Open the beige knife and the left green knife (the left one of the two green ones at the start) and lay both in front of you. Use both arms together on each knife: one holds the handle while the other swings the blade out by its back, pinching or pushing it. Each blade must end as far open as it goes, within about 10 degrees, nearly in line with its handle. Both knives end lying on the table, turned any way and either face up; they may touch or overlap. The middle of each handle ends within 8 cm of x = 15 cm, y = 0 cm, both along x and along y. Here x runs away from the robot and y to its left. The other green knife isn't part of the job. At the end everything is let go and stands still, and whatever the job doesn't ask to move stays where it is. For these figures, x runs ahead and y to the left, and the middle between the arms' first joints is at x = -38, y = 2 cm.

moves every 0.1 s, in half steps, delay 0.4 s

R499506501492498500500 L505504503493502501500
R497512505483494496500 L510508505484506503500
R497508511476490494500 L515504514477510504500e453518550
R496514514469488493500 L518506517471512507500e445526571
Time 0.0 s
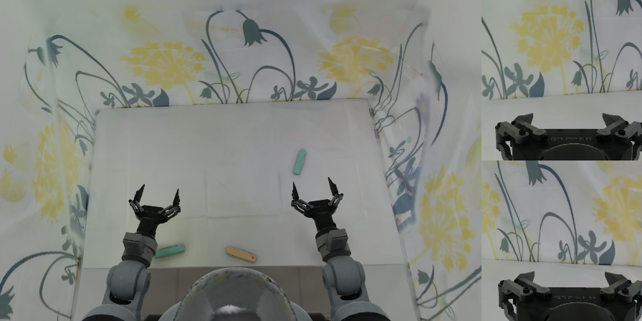C565 R556762362490521597600500510102e581745198 L448768356516528595599495485102e418742194

R496510517469486490500e569518580 L522502518471514510500
R496508517469486490500e682452619 L523504517470512508500
R496512517469486490500 L522504518471512510500e262394689
R498528510463484482500e722346685 L518520511464516516500e284364715
R507532510463484480500e661344686 L509526510462514521500e351364711
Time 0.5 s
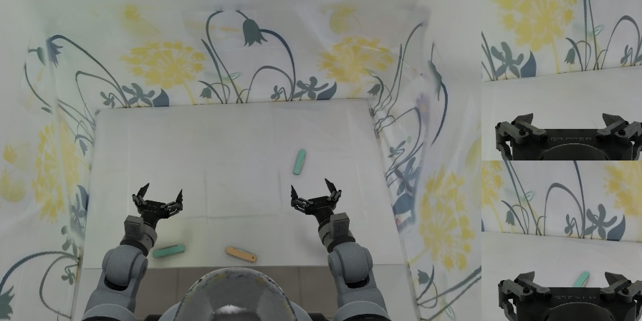C565 R555770363484547587598500519102e594743211 L452773358522551583597495477102e405741210

R511526512469486480500e600364657 L501522513468512521500e408382679
R516514515482492483500 L495510515481508515500e458422612
R505510512489494491500 L499508511488504508500
R500512508489494494500e515450559 L505510509488504505500
R504512510488496492500e515446562 L505510509488504505500e492456563
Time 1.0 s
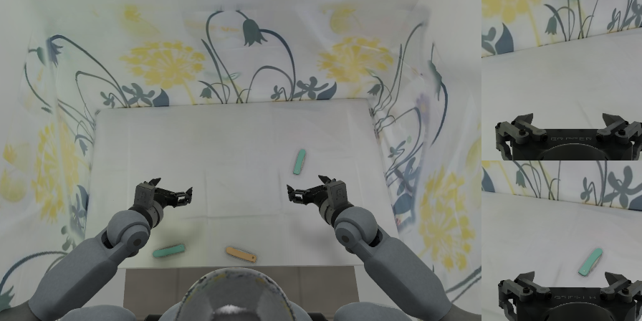C565 R552776364479570568596500529102e630722243 L459776360525571565595495469102e373725245

R507510510488496492500 L501508510488504508500e494452565
R505510512489494494500 L502508511488504508500
R505506509495498494500 L500504508494502505500
R505500506 L497502505
Re503490506 Le497488505
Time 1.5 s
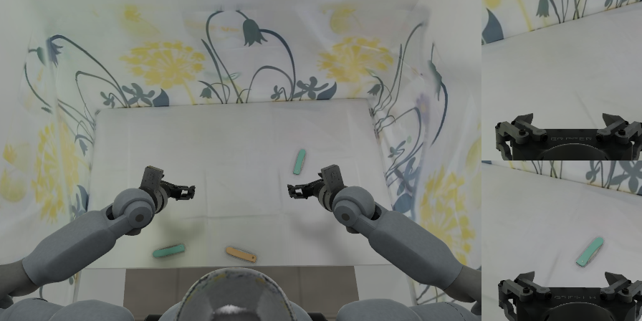C565 R552780365481580557594498534102e637707262 L461778362524581554593496465102e368712266

Re503490503 Le497488505
hold
hold
hold
hold
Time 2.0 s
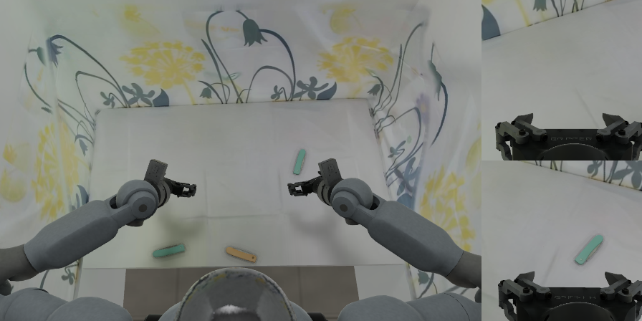C565 R553781367483582554593496536102e637702268 L461779363522583550593497463102e367707272

R504500496499490501490 L492504485499508501491
R512500492497482500490 L486508469499516501491
R529502493496476496476 L474512450497524503476
R529502490495470494481 L471516435494530503481e468422456
R531502496496480496488 L474510453496520504488
R527500497496482496480 L477508453497520503480
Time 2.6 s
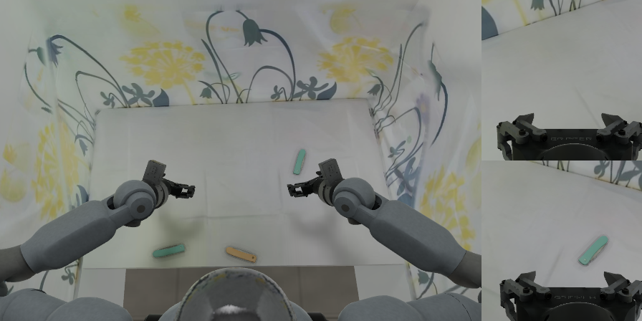C565 R553781365478583552590497542094e638698268 L460779361525583549591497458095e365703270

R525500491496476496482 L478508439497526503482
R526498496499478496488 L470510446496520504488
R526500496499480496480 L479510444496522501480
R523502493496474496482 L474510440497526503482
R523500496496478496488 L475512445496520504488
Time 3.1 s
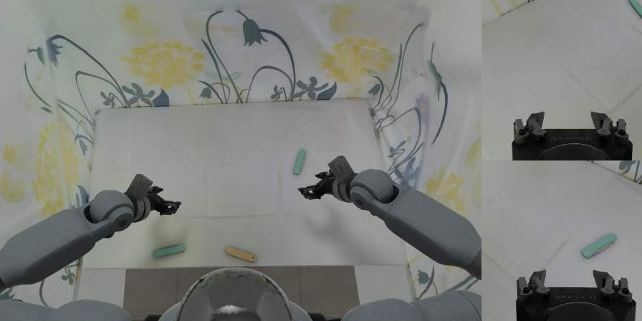C565 R556781362470585542579497562066e640686268 L454782347533586540580498440066e360690261

R524500497497480494490 L478510445497522503490
R522500491497472494492 L474512438497528503492
R519500494497478497495e498482510 L474512450496520504495
R520500495497478497500e498480513 L477512453496522504500
R523500490497472494500 L477514448497526503500
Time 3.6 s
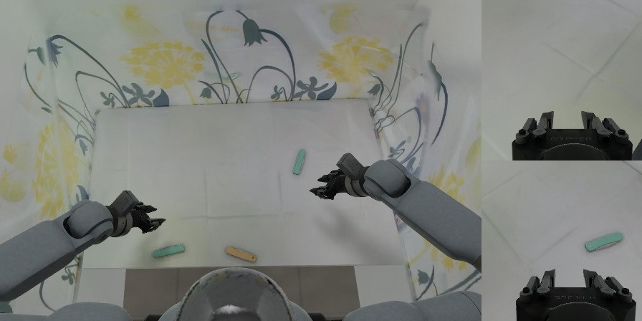C565 R561781359465588531561496579039e640682268 L446785331538588529564498423040e358678250

R519500497499480496500 L477512459497518503500
R516500497499480496500 L483512467497518503500
R516500494499478496500 L485512471498520504500
R516500497499482496500 L484512474498518504500
R513502496500486497500 L491508481499514501500
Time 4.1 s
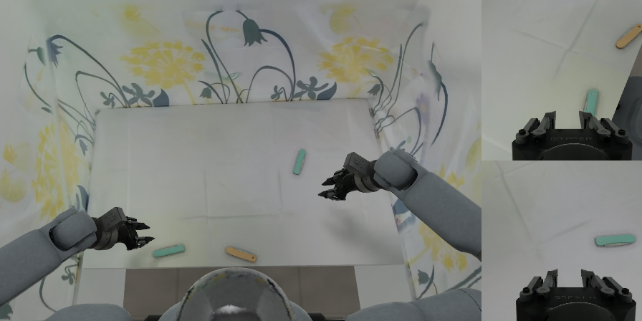C565 R565781356462590521542496591034e640679270 L440787318540589519547497412035e358672244

R511500498500488497500 L494510487499512501500
R514500495500490497500 L493512490500510503500
R512500495500490497500 L498512491500510503500
R513500494499490499500 L499512490499510501500
R514500495499488499500 L499512490500510500500
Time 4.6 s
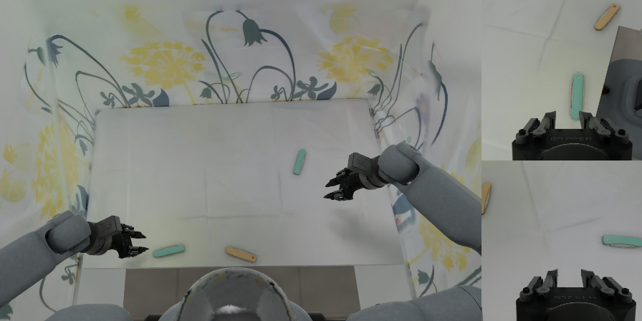C565 R568781353462591514525496597034e640678271 L436790311540591511532497405035e358670243

R516500497500490497500 L498510491500510500500
R507500499 L500508492500506500500
L501504499
hold
hold
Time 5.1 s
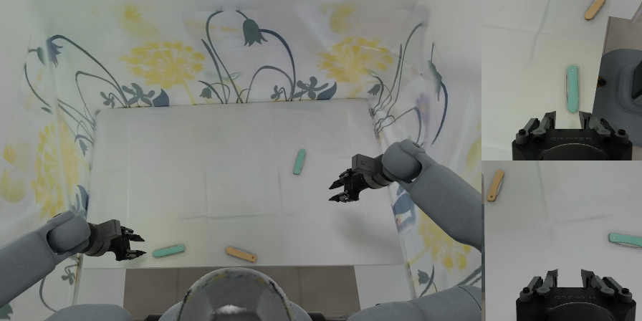C565 R571781352462592510515496599034e640678272 L434793309539592507524497403035e358671244

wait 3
R477508510501498501493 L506506500
R455514519503496500493 L508510500
R438518521503494500483 L509512498
R432518523504494502486 L506514497
R432518523503494503491 L507514496
R457512515 L504510499
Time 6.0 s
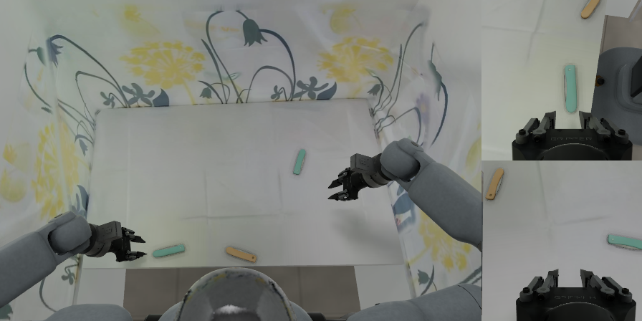C565 R569782353462592510515495599031e639678274 L435794309540591507522498403035e358672245

R457512517503498500491 L504510499
R445516525504498502491 L506512500499498499500
R429518523504494504495 L509514498
R457514515 L504510499
R457512515501496501496 L506510497
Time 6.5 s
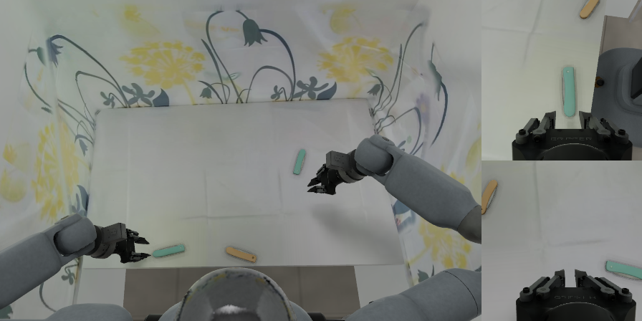C565 R554786359461591511511492599013e634679286 L438797308540591507522498403035e358674247

R443516524504496502500 L507512499
R429518526504494502500 L509514498
R455512513 L503510497
R457512517503496503500 L503510497500498500500
R445516525 L504514499
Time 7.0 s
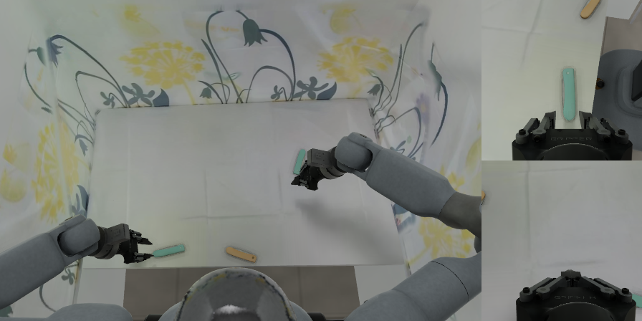C565 R541790364459590513507489599000e629682295 L440799308541591507523497403035e358676248

R434518522503496503500 L507516496
R455512516 L504510499
R465510512501498501500 L501508499
R465510515 L500510500
R465508512501498501500 L499510499
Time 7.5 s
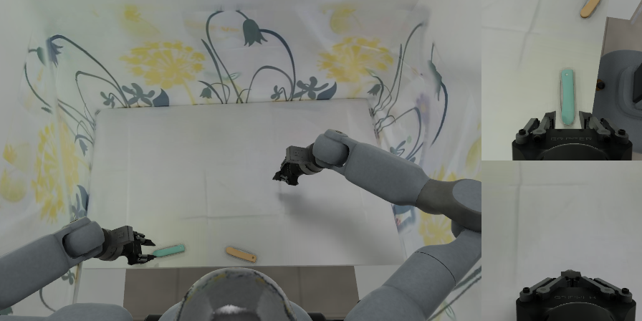C565 R527794370457589514504487599000e621686305 L441802308541591508524497403035e358679250

R472508511 L499508499500498500500
R478506509 L500506500
R480504507 L501504499
R484504506501500501500 L501504499
R484502506 L501504499
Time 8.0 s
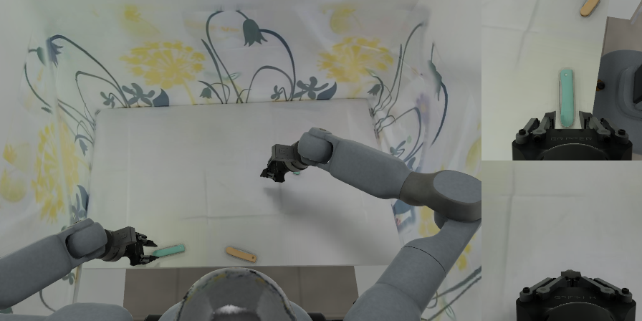C565 R518796373456589514502485599000e615689311 L442804308541591508524497403035e358680251

R484504503 L501504499
R483502505
R489502502500498500500e488490511
R494500503e492490509
hold
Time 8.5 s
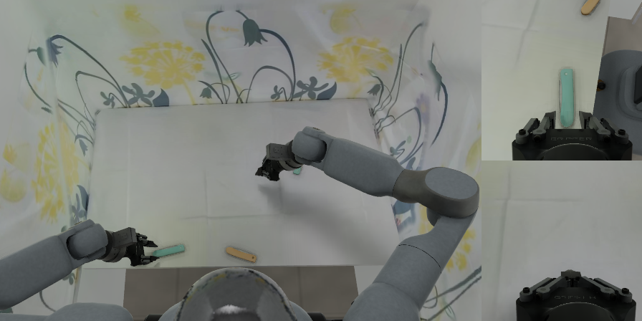C565 R514797375455588515502484599000e612690313 L442805308541591508524497403035e358681251

hold
hold
hold
L500508500
L500514500
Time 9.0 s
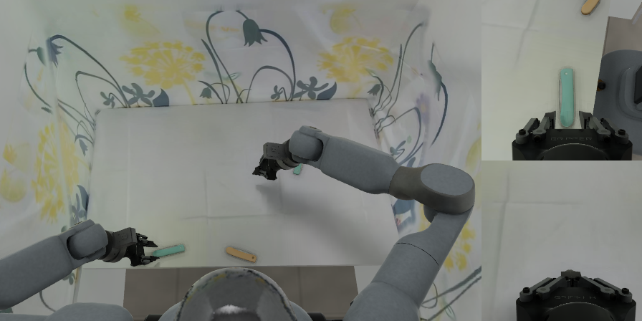C565 R512798375455588515501484599000e611689315 L442806308541591508524497403035e358681252

L497510500
L496510501
L497514500
L499512499
L499510501
L499510501
L497512500
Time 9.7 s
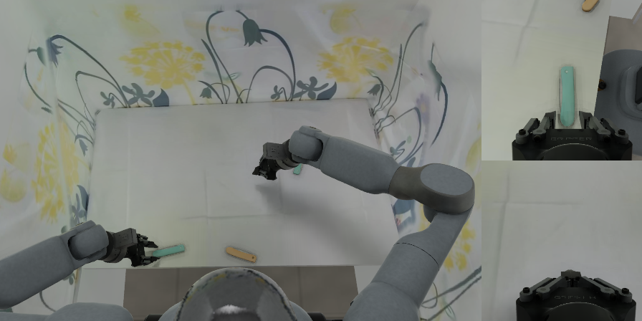C565 R512798375455588515501484599000e611689315 L442809308541591508525497403035e358682252

L497512500
L500500500
L500500500
L497504500
hold
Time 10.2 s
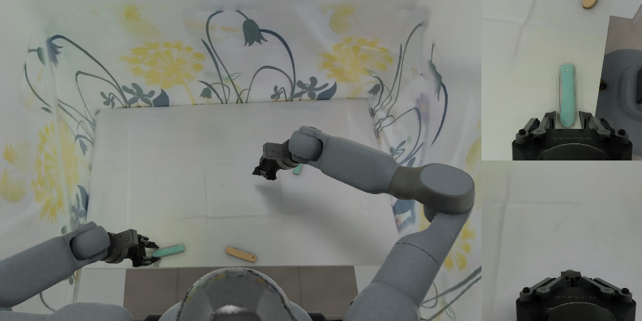C565 R512798375455588515501484599000e611689315 L443810308542591508524497403035e359684253

L494496500
L490490498
L490490498500500500465
L497494503500500500465
L500496503500500500478
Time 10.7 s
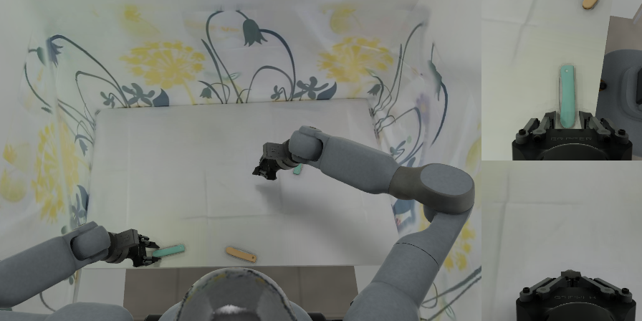C565 R512798375455588515501484599000e611689315 L443810308541591508524497403035e359684253

L498496504500500500481
L498496504500500500481
L498496504501500501481
hold
hold
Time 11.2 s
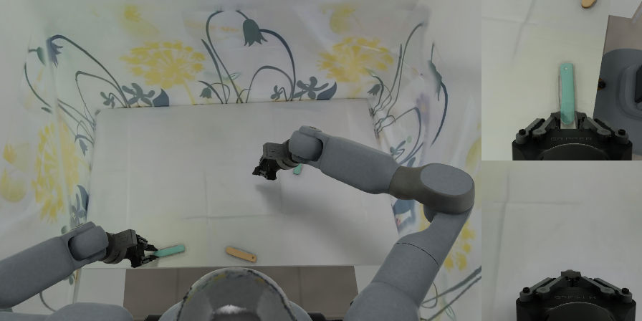C565 R512798375455588515501484599000e611689315 L442809307541591507524497403021e358683252

hold
hold
hold
L500492500
L500482500
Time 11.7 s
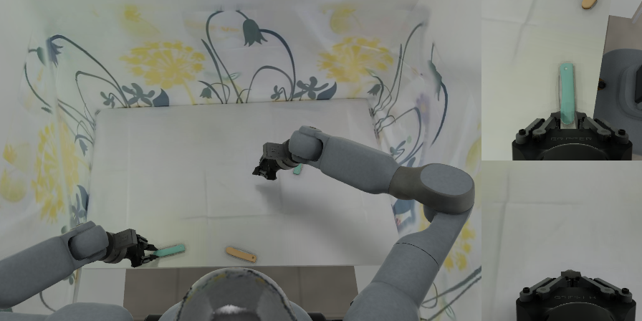C565 R512798375455588515501484599000e610689315 L442809308541591508524497403021e358683253

R494504500 L518476517501504499490
R489506499 L535474533500506497490
R485506498 L548480548500508497490
R483506499 L548488554500508500490
R482504500 L548490556501506501490
R489502499e490490509 L533494540501504499490
R489500499e490486509 L533496537501504499490
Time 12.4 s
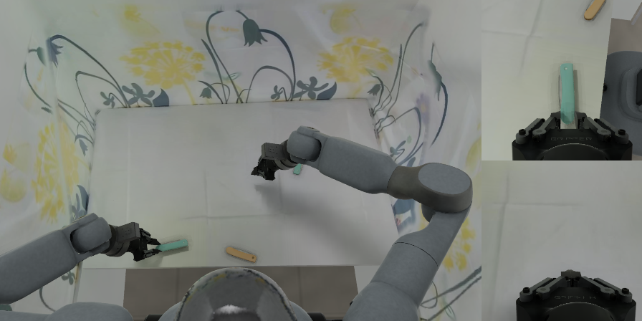C565 R510798375455588514501484599000e609689316 L447804314542591507521497402021e359686255

R487502501 L539500546500506500490
R483502499 L552496555499506499490
R489502499 L532498541
R489504499 L533500540500504500490
R487504501 L539502546
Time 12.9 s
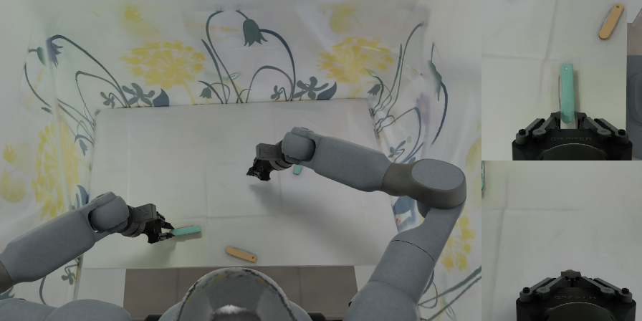C565 R506799375455588515501484599000e607689318 L457802325542591505515498401021e363696266

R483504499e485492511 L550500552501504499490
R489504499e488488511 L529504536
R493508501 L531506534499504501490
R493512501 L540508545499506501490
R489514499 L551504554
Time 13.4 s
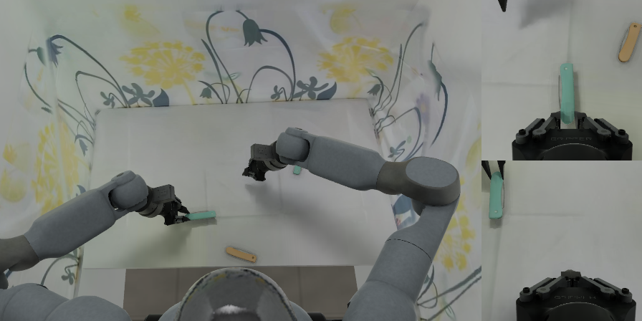C565 R503799375455588514501484599000e604689320 L468801338542591505512499401021e369705279

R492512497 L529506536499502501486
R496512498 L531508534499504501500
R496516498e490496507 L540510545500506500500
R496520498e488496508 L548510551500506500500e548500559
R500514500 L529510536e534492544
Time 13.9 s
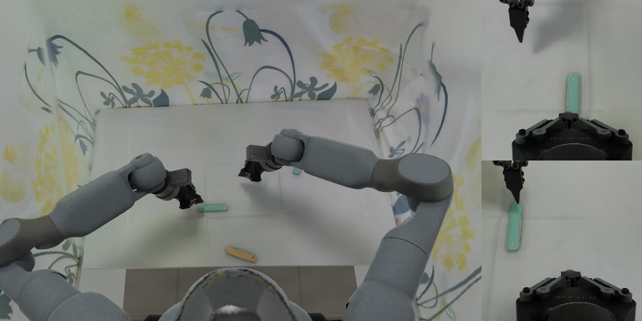C565 R501801375455588515501484599000e601689322 L477801348542591503509500400000e377710290

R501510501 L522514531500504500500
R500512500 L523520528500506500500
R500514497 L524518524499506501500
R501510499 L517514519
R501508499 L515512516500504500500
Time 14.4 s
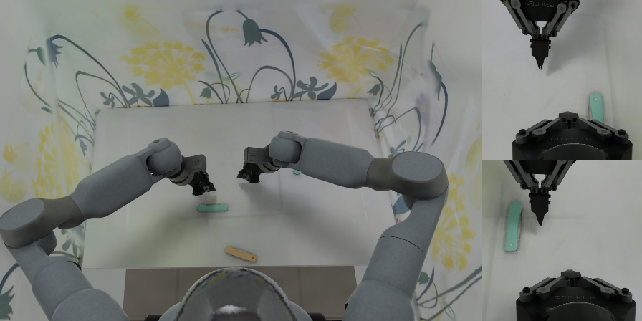C565 R500804375455588515501484599000e599689323 L486803359542591502505500400000e386711301

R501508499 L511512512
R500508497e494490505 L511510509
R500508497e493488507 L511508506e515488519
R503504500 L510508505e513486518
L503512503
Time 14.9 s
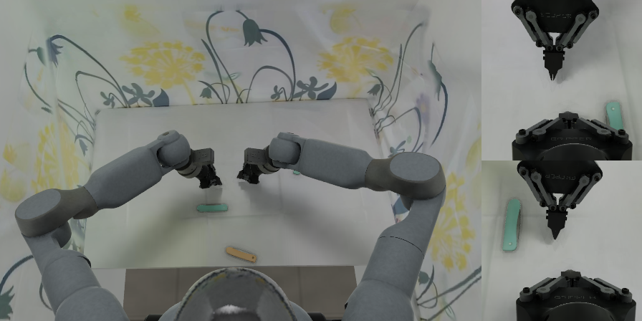C565 R499806375455588515501484599000e599690323 L490806365542591501501500400000e392712307

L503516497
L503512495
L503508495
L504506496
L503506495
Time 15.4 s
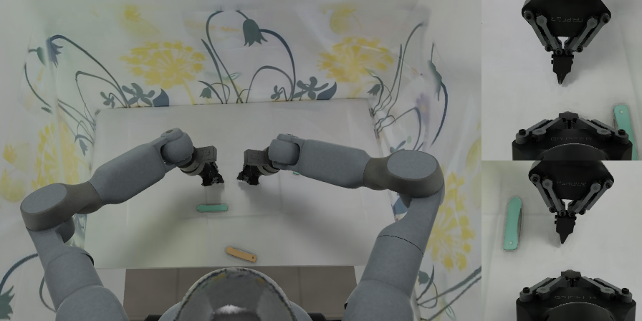C565 R499807375455588514501484599000e598689324 L492807367542591501501500400000e395711310

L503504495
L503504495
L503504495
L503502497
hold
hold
